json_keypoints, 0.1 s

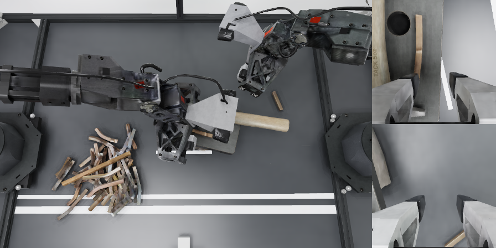R 167 -147 131, 11 24 -96, 91 -41 0, 32. L 14 -24 144, -7 -32 -94, -98 20 0, 31. Camera -131 -13 704, 29 1 -96, 0 -100 -1
{"right": {"points": [153.7, -176.6, 246.1, 143.8, -136.8, 130.4, 190.9, -158.0, 130.6]}, "left": {"points": [22.4, 14.5, 257.0, -10.5, -19.3, 143.8, 39.4, -29.5, 143.8]}}

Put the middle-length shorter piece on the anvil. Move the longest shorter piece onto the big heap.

{"right": {"points": [185.0, -195.0, 233.0, 175.4, -156.5, 116.8, 222.1, -179.8, 117.0]}, "left": {"points": [31.1, -5.0, 263.9, -3.0, -40.0, 151.3, 47.2, -51.6, 151.5]}}
